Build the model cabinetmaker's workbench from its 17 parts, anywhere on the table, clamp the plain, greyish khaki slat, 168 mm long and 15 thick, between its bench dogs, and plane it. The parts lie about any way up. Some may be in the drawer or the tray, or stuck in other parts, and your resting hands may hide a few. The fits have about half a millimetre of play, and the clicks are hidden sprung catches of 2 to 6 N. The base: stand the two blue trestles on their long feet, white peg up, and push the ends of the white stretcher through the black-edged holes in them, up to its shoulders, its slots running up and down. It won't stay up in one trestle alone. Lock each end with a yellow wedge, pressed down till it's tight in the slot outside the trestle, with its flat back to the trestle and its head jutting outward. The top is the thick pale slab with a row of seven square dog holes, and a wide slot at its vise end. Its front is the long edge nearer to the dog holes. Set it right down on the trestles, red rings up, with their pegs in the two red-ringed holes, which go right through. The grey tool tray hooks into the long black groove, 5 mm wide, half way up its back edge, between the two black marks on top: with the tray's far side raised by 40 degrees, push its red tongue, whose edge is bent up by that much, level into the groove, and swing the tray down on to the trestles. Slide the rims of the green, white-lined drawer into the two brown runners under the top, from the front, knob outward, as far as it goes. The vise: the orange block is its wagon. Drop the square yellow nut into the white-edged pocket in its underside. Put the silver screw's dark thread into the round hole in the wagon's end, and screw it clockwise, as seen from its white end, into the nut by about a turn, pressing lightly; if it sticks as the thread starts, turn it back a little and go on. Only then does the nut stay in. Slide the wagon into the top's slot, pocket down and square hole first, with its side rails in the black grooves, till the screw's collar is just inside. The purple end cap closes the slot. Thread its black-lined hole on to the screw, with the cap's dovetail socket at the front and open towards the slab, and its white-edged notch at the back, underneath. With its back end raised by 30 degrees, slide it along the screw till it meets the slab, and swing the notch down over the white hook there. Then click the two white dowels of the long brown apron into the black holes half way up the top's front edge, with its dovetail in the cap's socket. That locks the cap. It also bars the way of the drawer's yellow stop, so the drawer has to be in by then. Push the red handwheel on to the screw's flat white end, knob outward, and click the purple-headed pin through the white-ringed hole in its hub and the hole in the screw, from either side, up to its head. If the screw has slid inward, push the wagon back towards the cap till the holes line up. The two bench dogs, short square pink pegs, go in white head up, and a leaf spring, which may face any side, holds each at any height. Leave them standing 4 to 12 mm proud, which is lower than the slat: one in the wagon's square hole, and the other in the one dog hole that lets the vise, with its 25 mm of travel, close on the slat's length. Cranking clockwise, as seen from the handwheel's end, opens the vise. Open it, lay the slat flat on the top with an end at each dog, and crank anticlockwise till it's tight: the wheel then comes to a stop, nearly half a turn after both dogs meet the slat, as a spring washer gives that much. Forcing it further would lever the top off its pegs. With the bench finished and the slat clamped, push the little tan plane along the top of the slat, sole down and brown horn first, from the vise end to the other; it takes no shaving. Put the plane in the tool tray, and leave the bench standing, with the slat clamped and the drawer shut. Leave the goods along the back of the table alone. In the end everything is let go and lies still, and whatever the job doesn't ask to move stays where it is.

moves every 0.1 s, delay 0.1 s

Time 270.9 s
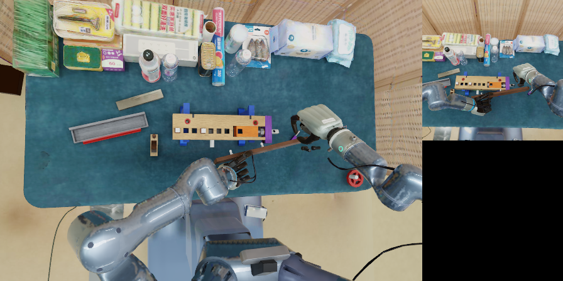C580 R595672262474587458470534589005e645577205 L563685249573521565497596473034e475600218

R457515510506480508500 L455494503511508498490
R450517510507476508500 L453516505512507498490
R448518511507476509500 L458533505512507498490
R448519510507475509500 L466540502510507498490
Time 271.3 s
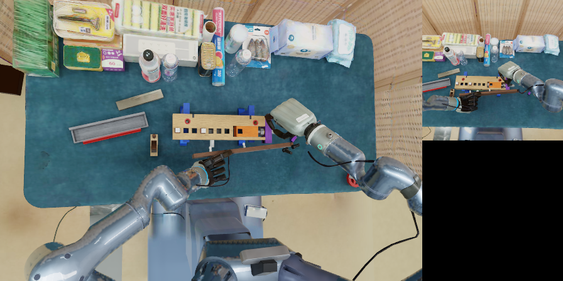C580 R578678267477588459442521578000e644586212 L546688249581509558496599489034e460603209

R448518511507476510500 L472540503508506498490
R448519510506477509500 L481530502506504498490
R448519510506476509500 L486522501504502499490e492519491
R449519509507476509500 L494510501
